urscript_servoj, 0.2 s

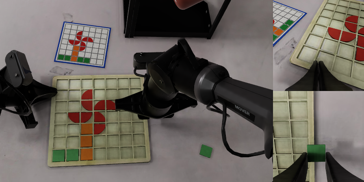R joints 36 106 -63 -4 44 36, 288 -108 43, 13 -1 -99, 5 -100 1, 24. L joints -3 124 -45 78 -52 -27, 348 119 15, 30 -77 -56, -93 -37 1, 0. Camera 5 -1 702, 45 -10 -89, -3 -99 10
servoj([0.6250, 1.8573, -1.0946, -0.0775, 0.7711, 0.6324]) # right
rq_move(195) # right
servoj([-0.0478, 2.1635, -0.7776, 1.3593, -0.9139, -0.4654]) # left
rq_move(255) # left

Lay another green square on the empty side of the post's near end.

servoj([0.7513, 1.8636, -1.1207, -0.0869, 0.8182, 0.7616]) # right
rq_move(223) # right
servoj([-0.0514, 2.1945, -0.7607, 1.3717, -0.8443, -0.4627]) # left
